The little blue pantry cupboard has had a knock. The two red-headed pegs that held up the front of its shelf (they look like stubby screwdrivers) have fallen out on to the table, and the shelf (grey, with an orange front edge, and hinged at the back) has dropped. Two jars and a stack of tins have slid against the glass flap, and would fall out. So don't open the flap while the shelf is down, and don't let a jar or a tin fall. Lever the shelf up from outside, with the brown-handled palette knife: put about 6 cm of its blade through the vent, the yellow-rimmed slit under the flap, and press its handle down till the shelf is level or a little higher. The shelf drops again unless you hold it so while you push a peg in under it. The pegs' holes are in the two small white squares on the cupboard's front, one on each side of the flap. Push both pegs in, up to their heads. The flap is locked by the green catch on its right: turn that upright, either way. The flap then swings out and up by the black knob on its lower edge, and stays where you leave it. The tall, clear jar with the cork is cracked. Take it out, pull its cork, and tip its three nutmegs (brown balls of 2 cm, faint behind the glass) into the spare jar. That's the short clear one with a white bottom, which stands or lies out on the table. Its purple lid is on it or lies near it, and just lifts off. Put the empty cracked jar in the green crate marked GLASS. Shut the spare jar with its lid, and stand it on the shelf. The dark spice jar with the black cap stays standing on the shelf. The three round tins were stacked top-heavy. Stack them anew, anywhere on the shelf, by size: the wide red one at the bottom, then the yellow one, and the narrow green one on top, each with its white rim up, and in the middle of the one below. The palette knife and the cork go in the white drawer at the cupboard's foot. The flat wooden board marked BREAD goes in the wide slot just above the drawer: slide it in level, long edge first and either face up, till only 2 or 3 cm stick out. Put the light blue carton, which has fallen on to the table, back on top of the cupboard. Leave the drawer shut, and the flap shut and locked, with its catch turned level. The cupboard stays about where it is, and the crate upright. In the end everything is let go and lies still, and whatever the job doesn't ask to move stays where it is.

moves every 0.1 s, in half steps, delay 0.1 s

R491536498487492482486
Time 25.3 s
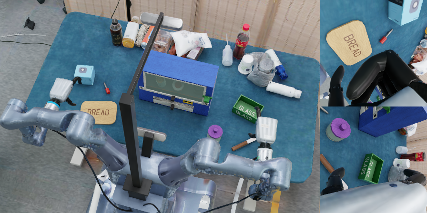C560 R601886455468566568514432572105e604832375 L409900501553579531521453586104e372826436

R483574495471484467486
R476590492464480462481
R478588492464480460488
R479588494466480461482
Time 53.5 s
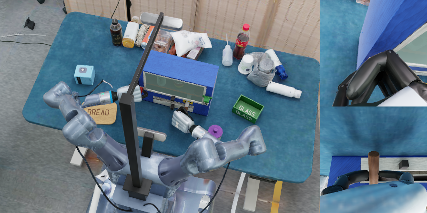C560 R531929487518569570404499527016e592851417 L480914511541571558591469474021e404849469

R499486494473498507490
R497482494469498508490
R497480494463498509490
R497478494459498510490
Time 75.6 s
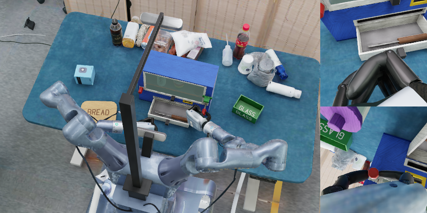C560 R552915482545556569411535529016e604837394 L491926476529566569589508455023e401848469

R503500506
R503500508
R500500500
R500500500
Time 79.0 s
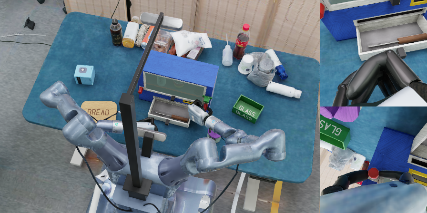C560 R554914488545558568411535529016e604834402 L491926476529566569589508455023e401848469

R503498504
R503498504
R503498506
R503498504
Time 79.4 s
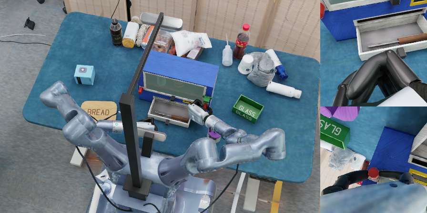C560 R555914489545558568411535529016e604833403 L491926476529566569589508455023e401848469

R503498504
R503498504
R503498504
R500500500
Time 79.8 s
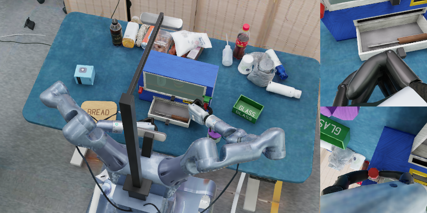C560 R555914489545558568411535528016e604833403 L491926476529566569589508455023e401848469

hold
hold
hold
hold
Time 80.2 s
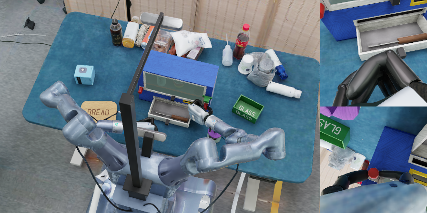C560 R555915489545557569411536528016e604833403 L491926476529566569589508455023e401848469

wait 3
R500500500500500500517
R500500500500500500517
R500500500500500500513
R500500500498500500505
hold
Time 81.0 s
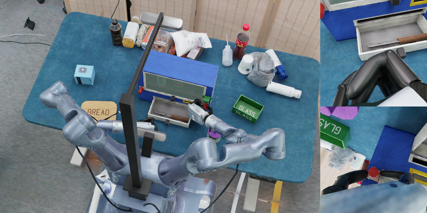C560 R555914489545558568411535529022e604833403 L491926476529566569589508455023e401848469

hold
hold
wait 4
R495498483
R488494466
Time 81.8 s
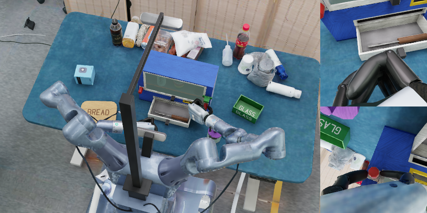C560 R554914488545557569411536528022e604834401 L491926476529566569589508455023e401848469

R490494469497502496500
R494496481497502492500
R493496485495502493500
R493498483493502493500
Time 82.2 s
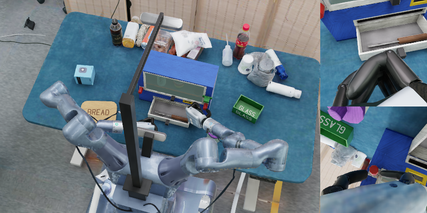C560 R552912483547556568413541527022e603842391 L491926476529566569589508455023e401848469

R498496490491502483500
R500496498489500474500
R503494504488500470500
R499494504489498472500
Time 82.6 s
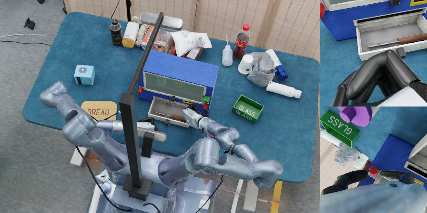C560 R551912482556555562420555523022e597856386 L491926476529566569589508455023e401848469

R497490505491498471505
R496492501490498469505
R494490501490498469500
R494492501489498472500
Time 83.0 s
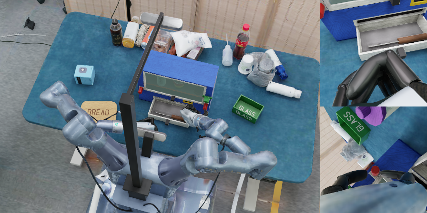C560 R551911481566547558433572517023e593859400 L491926476529566569589508455023e401848469

R498482498486496460500
R499472496484496446500
R500458498487494439505e423460658
R502450498488494437505e408452641
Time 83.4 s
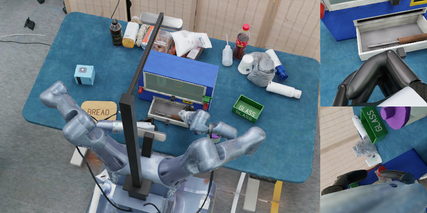C560 R551907480579529554461592508024e583856424 L491926476529566569589508455023e401848469

R505450505489494439500
R503456514490494443500
R504472522493498465500
R505488526497498484500e480464526
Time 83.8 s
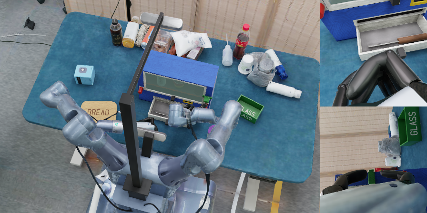C560 R553899482584504555495600501025e569849442 L491926476529566569589508455023e401848469

R509496529e503462514
R510498535
R507500525
R503500516
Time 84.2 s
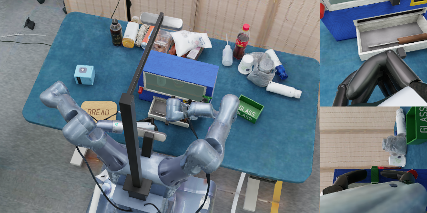C560 R555898487583500555500600500025e568844445 L491926476529566569589508455023e401848469

R501500508500500500482
R501500504500500500482
R498500502500500500493
hold
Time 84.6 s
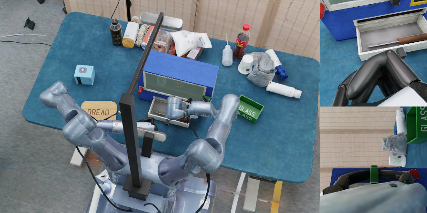C560 R555898489583500555500600500015e568843444 L491926476529566569589508455023e401848469

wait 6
R500498500505500515500
R500498500510500531500
R500498502511500537500
R502498502511500537500
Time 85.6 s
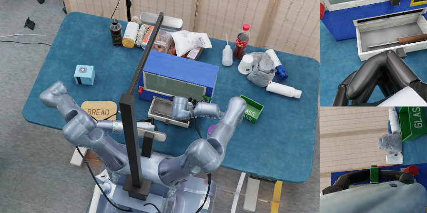C560 R555898488583512555484599504015e576844439 L491926476529566569589508455023e401848469

R502498502511500537500
R502498502512500534500
R502496502513500536500e563496432
R502496502513500536500e559496424
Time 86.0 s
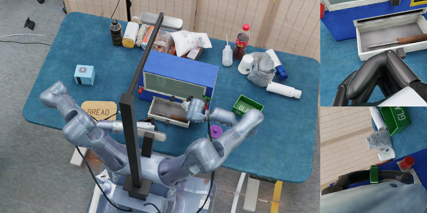C560 R555898488577528557459591511015e589845426 L491926476529566569589508455023e401848469

R502496502511500537500
R502496502511502537500
R502496502513502536500
R502496502513502536500
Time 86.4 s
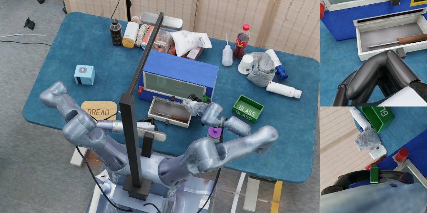C560 R555898488570541559440579516015e597846412 L491926476529566569589508455023e401848469

R502496502513502536500
R504496501511502539500
R504496501511504539500e515484426
R504496501511506539500e511478437
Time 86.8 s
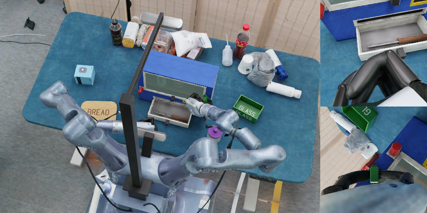C560 R555899488556553563421557521015e601847393 L491926476529566569589508455023e401848469

R504496501511504539500
R504496501511504539500
R504496501510506541500
R504496501508508543500
